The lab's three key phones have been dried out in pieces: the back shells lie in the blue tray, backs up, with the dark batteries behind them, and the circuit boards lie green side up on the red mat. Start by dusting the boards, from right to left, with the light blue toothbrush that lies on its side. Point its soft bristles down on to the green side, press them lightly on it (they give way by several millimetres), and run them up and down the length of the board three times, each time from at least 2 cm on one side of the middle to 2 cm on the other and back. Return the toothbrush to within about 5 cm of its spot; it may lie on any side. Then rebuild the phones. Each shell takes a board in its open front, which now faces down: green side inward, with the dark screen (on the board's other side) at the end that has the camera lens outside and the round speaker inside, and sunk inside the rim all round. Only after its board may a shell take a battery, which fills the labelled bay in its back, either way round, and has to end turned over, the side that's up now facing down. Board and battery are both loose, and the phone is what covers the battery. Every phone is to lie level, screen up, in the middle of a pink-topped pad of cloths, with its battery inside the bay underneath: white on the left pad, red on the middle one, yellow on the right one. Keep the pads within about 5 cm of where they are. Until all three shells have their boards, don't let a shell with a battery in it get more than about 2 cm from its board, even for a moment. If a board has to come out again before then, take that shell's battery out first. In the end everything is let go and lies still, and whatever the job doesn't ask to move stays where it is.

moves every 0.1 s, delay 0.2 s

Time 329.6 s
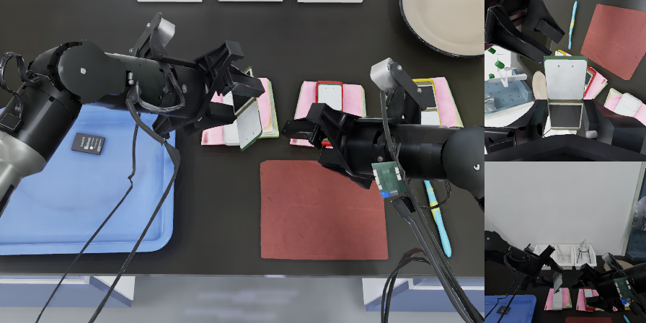C568 R519654318437569536433429520061 L500648331572566522439575476041

R516512523511501484500 L495513519509501515490
R518512525511499483500 L493515522509500516490
R519513527513498481500 L492516526511501519490
R516508524512499484500 L493509522511500515490
R517508526513497482500 L492511525512500517490
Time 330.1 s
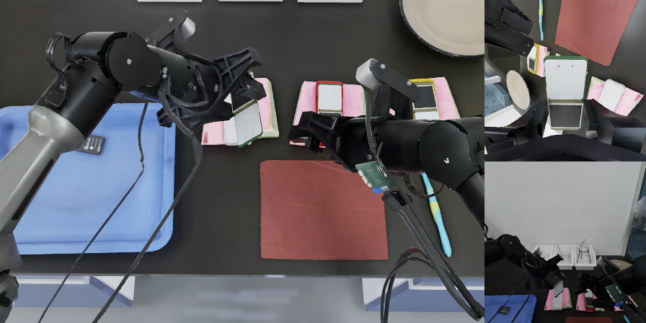C568 R524663322451579536418444514061 L500659337558579522423562481041

R518508528514496481500 L491512529513501519490
R520510532516494478500 L491514535515502522490
R521509533517493476500 L489517537516502524490
R516501528515495482500 L490505528514501517490
R514498528516494483500 L491503529515501517490
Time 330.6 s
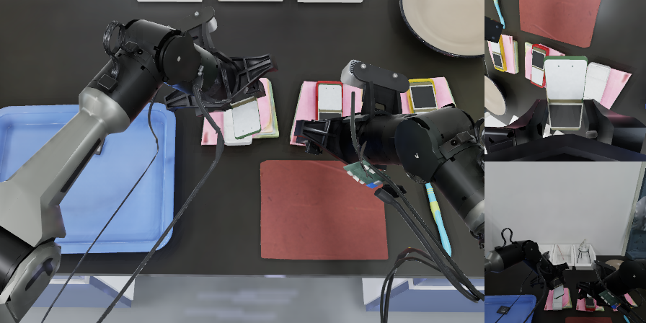C568 R529672327468587537407464504061 L499672346538589525410542488041

R514496530516493483500 L491504532516502518490
R512494528516494485500 L491499529515502516490
R512493528516493485500 L491504526513502515490
R511492528516492485500 L491506525512502515490
R510491529516492485500 L492507525512502515490
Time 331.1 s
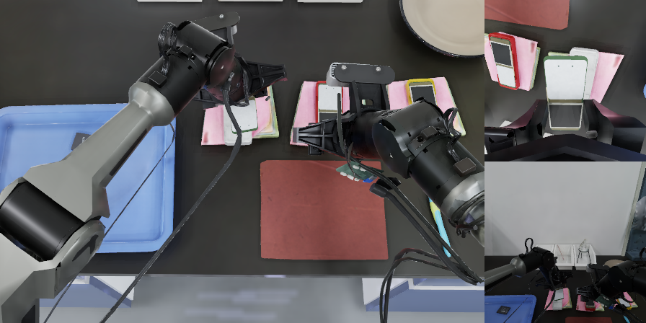C568 R533677332482590541402483493061 L499685354520594529403523493041

R508489525515493488500 L492497522512502512490
R506485521513495493500 L492493517511502509490
R504483518512497496500 L492488515510502506490
R504483517511498497500 L492487514509501505490
R504483517511498497500 L493487514509502505490
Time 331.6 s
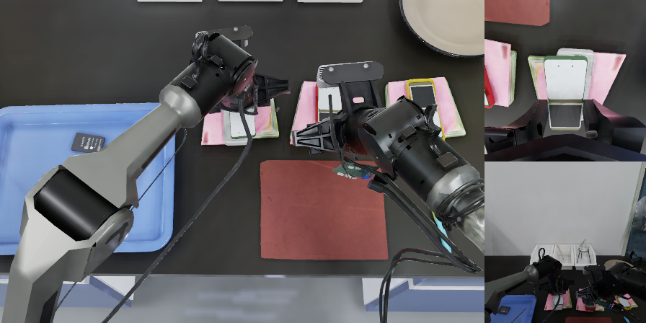C568 R534680335490589544401496486061 L498698357508596528401510494041

R504483517511498497500 L493484514510502505490
R505485514510498497500 L493481514510502504490
R504488510507498497500 L493479515511502504490
R504492506505499498500 L494479515511502504490
R503494503503499499500 L494479515511502504490
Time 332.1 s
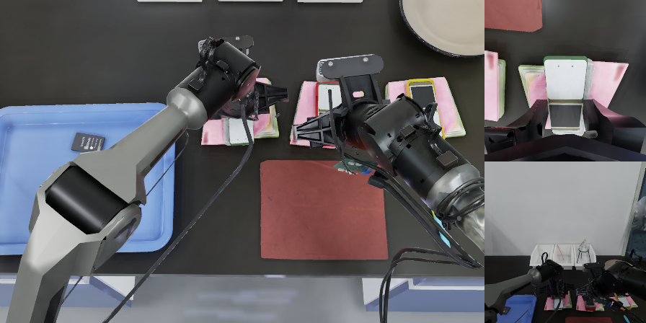C568 R535678338491587549401498484061 L498704357505597525400507494041

R502496501 L494479515510502504490
R501498500 L494477515511502504490
L494476514511502504490
L493476513510502504490
L493476513510502504490
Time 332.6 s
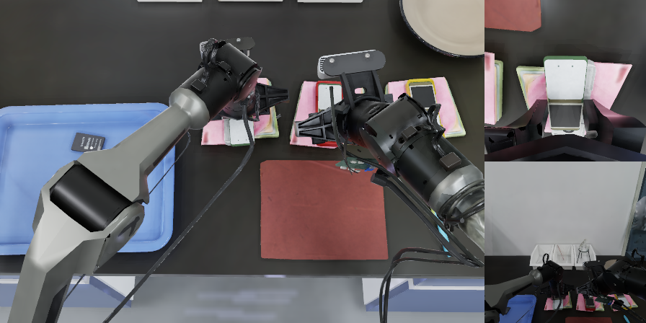C568 R535676340491585552401500483061 L498706357505597525400506494041

L493476513510502504490
L492476513510502504490
L493477512509502503490
L494479511508502502490
L496484508506501502490
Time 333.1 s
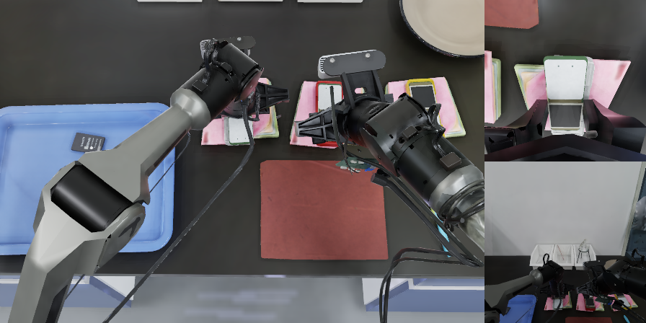C568 R535676340491585552401500483061 L497705358503596527400505495041

L498491505504501501490
L499497503
hold
hold
hold
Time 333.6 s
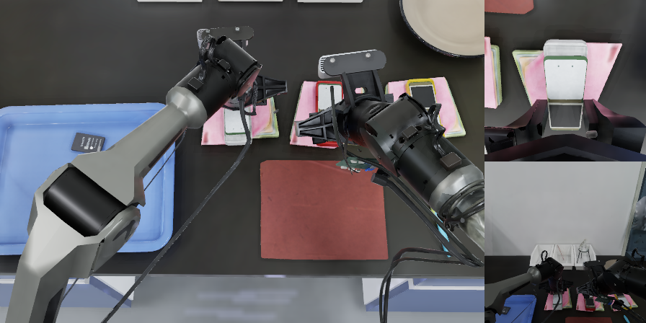C568 R535676340491585552401500484061 L496700360502594533400504496041

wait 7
L500503500
L500506501499499500490
L500509501
L500509501499498501490
L500511501
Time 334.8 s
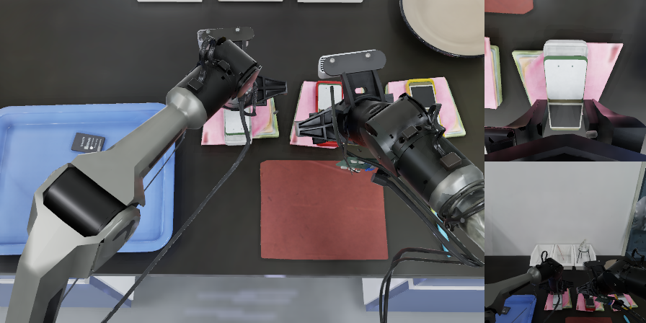C568 R535676340491585552401500483061 L496700360502594533400504496041

L500513501498498501490
L501510500
L501507500
L501504501
L501503501
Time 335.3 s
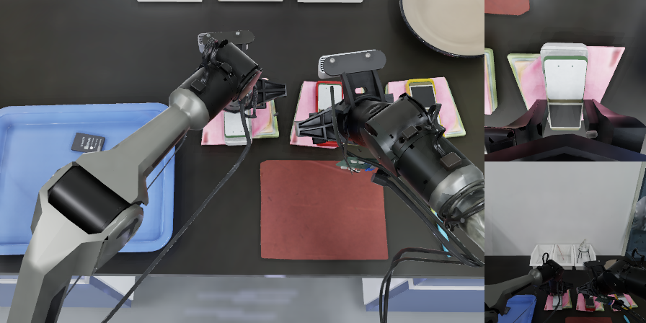C568 R535676340491585552401500483061 L496703360501595532400502496041

L501503501
L501503501
L501503500
hold
hold
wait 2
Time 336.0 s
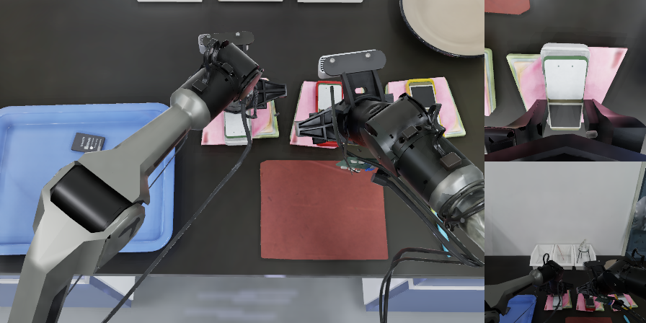C568 R535676340491585552401500483061 L496704361501595531400503495041

L500501499
L500502498499501501490
L500503498
L500504498
L499505498
L499505499
L499506499498501501490
L499507499
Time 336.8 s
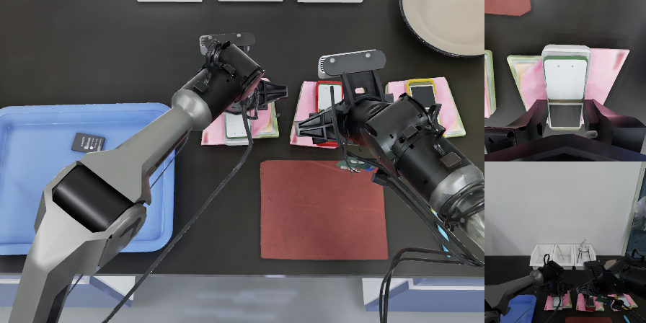C568 R535676340491585552401500483061 L496705360501595531400502495041

L499505499
L499502498
L499502498
L499502498
L499502498
L499502499
L499501499
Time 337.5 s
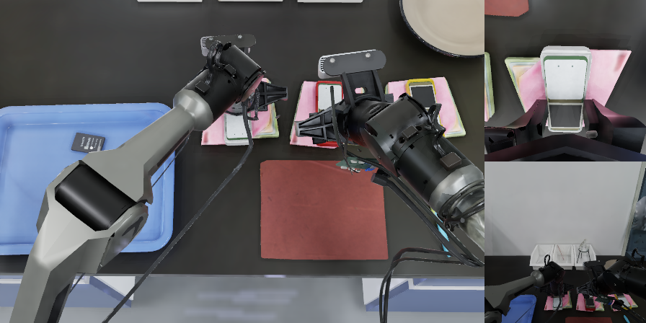C568 R535676340491585552401500483061 L497706360500595530400502496041

L499501499
hold
hold
hold
R497497494498504507495 L499500500500500501514
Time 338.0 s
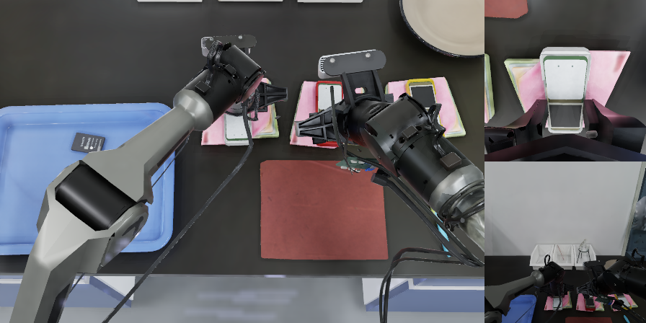C568 R535676340491585552401500483061 L496706360500595530400501496041

R493493488495507514495 L499500500500500501507
R490491486494508517500 L498485500503499498506
R489492486493508517500 L498470501505498496500
R490493486493507516500 L498457502507498495500
R493497490494505511500 L500463503507498495500
R490494489494505513500 L487468502506492495500
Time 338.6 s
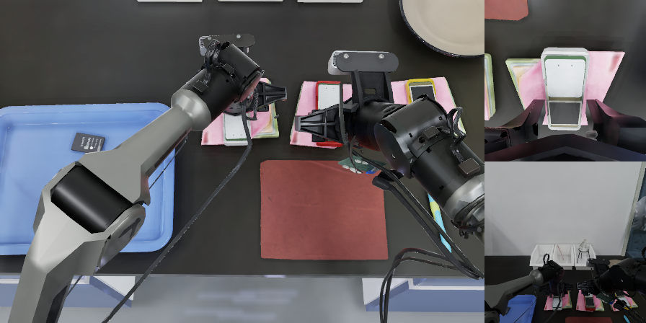C568 R533672336481585550402483492057 L496703360501595531400502496048

R488491488494505516500 L474472501504486495500
R488492489494505515500 L473478502504486496500
R485488487494505517500 L468482505504482496500
R483485486493506520500 L463487504503480497500
R481480484492506524500 L458492502502476497500
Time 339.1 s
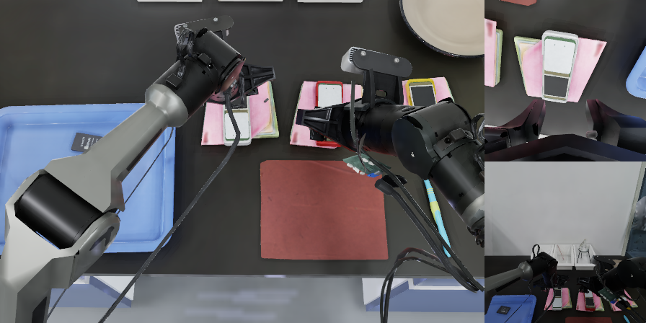C568 R530668333470583547406465500057 L490691359502593535402509483048

R479477484491506526500 L454495502502475497500
R478474484492506526500 L454498500502475498500
R477472485492505526500 L454500498502475498500
R478469485492505527500 L455501497503475498500
R478466486492504528500 L455501496503475498500
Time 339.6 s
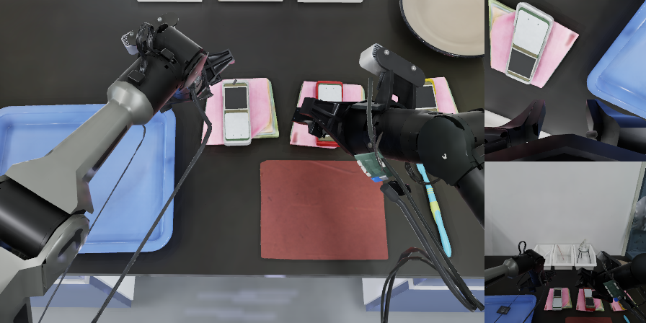C568 R524658327451574545420440511057 L474689358494594534413512452048

R479464486492504528500 L456502494503475499500
R479461486492503529500 L456503493503476499500
R481459486493502529500 L456505491502476500500
R482457486493501530500 L456506489502476500500
R484455486493500529500 L457508487502476500500
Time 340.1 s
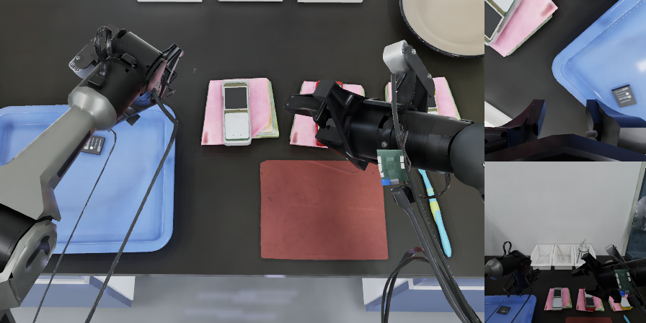C568 R518644323432557546445419519057 L457689355485594532436516425048

R485454486494500529500 L457510486502476500500
R487466489494499522500 L469509491501483501500
R489465489495498523500 L470513490500484502500
R491465490494498523500 L470517488499484503500
R491467491495497522500 L473518488498485503500
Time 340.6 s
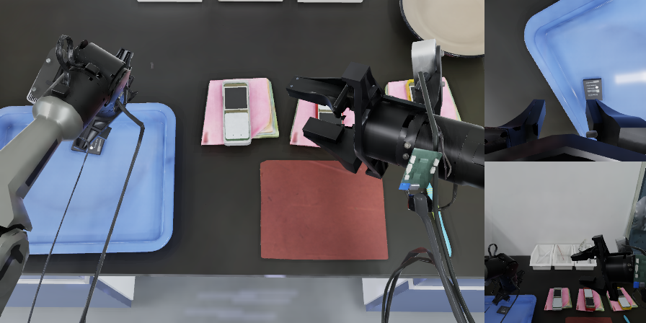C568 R515628318420536548472407522057 L443690350478593528463519409048

R492471491495497519500 L478522491496489504500
R493476492495496517500 L485523494495494504500
R493480493495496515500 L488526495494497504500
R493483494495496514500 L489527495493498505500
R493485495496496512500 L490525495493498505500
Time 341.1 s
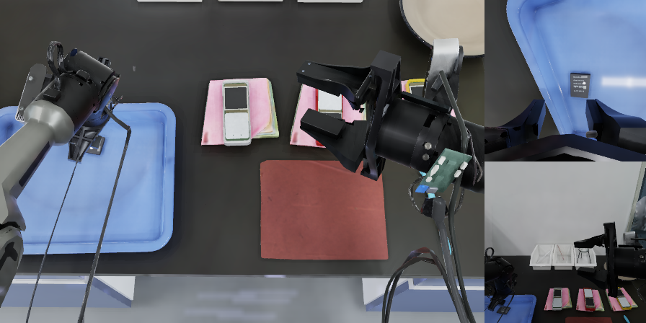C568 R515617316415520549490403522057 L437695347474594523478517404048

R493487496496496511500 L491523495494499504500
R493488496496496510500 L491520496494499504500
R493488497496496510500 L491519495494499504500
R494488497496496511500 L490520495494499504500
R494489498495496511500 L491518495495499504500
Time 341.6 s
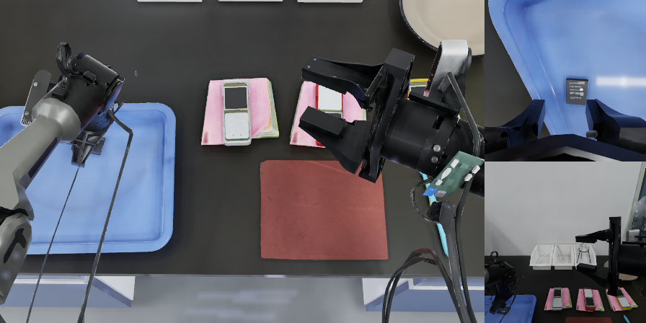C568 R515613314414514549496402522057 L436700347472594519479513403048

R494491499495496509500 L491514495496499504500
R493493499496496508500 L492512496496499504500
R493495499496496507500 L492511495496500504500
R493495499496496507500 L493511495496500504500
R493495499496496507500 L493510496496500504500
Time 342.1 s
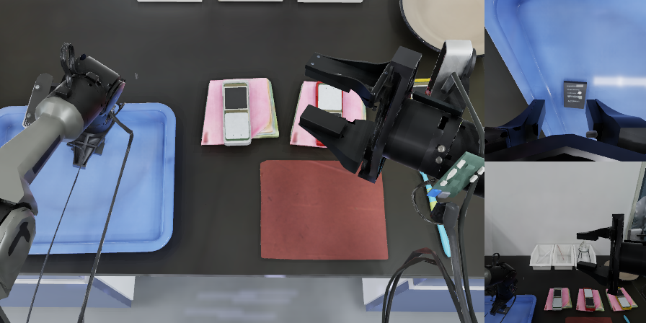C568 R515611314414511549500402522057 L435702347471594517481512403048

R493495499496496507500 L493510496496500504500
R493496499496496506500 L494508496497500503500
R494499500496496504500 L495504496
R496500501497497503500 L497502496
R497500500 L498501497
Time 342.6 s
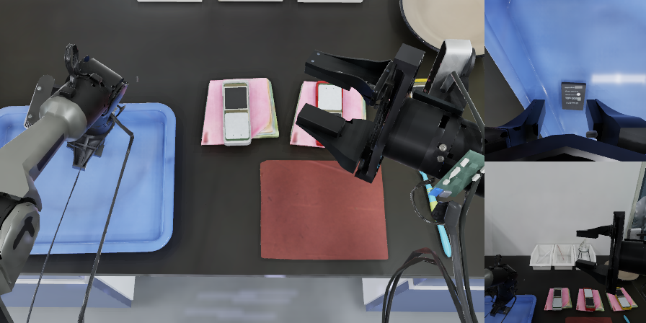C568 R514610313413508548504403523057 L434705347469594515480509402048

L498501498
L499500498
hold
hold
hold
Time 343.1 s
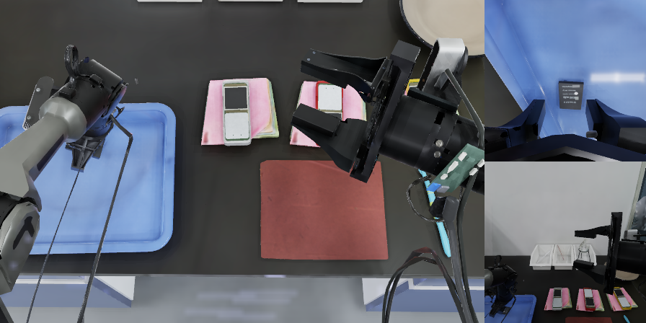C568 R513610313411507546505403525057 L434705346468594514480508402048

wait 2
L500506500499500500500
L500510500497500500500
L500513501497500501500
L500511501
L501508503498500500500
L502507504
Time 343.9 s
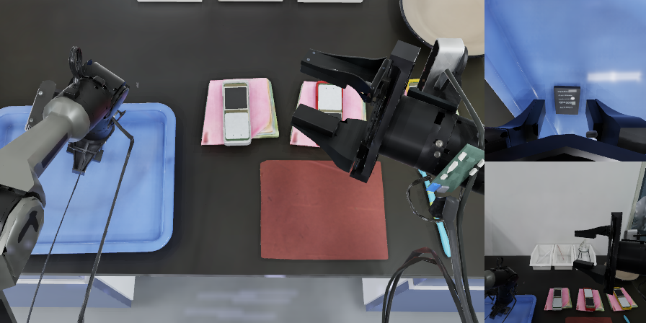C568 R513610313411507546505403526057 L433708345467594511480505402048

L502507504499500500500
L501507503499500500500
L502504504
L502502504
L502501504
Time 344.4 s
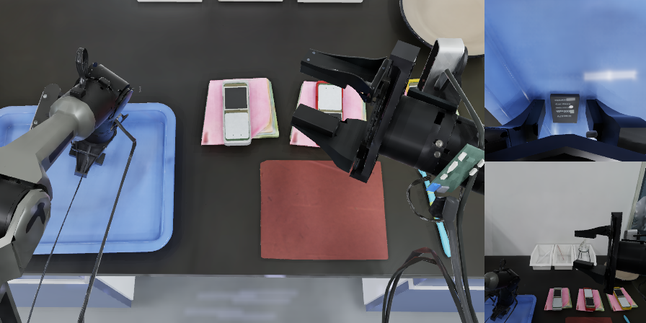C568 R513610313411507546505403525057 L433712345466594508480501402048

L502501504
L502502504
L502502504
L502501503
L502501503
L502501502
L502501502
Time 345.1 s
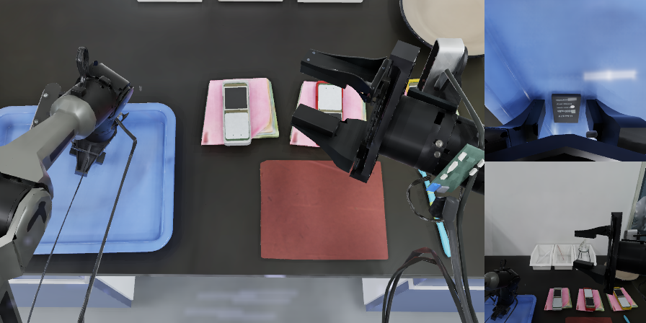C568 R513610313411507546505403525057 L433712345466594508481501402048

L501501502500500499460
L501501502500500499460
L501501501500501499465
L501501500500501499467
L501501500500500500467
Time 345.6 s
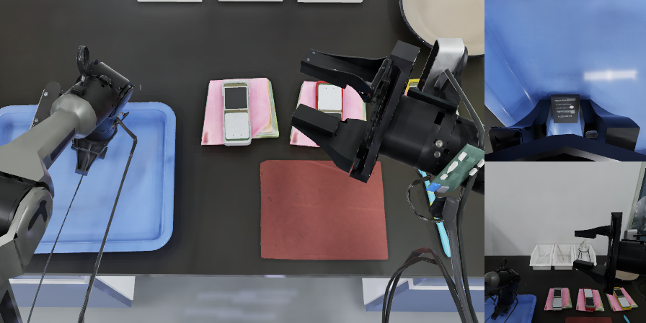C568 R513610313411507546505403525057 L433712346466594508481501402033

L501501500500500500467
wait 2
L502478501506500498490
L503455503512500496490
L515442498514503490490
L526437492513505485490
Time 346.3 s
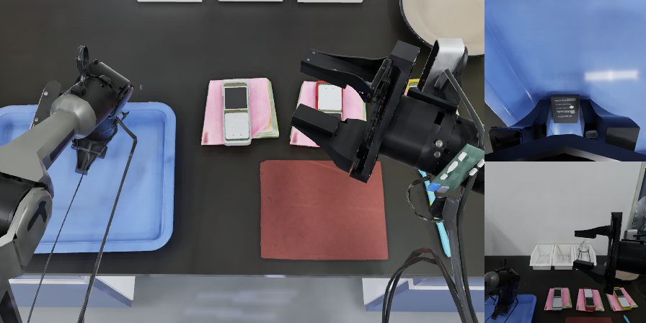C568 R513610313411507546505403525057 L433710346467594510480504402033

L537448486509509481490
L544458484507512480490
L547467485505513480490
L547472486504513481490
L538478490504511485490
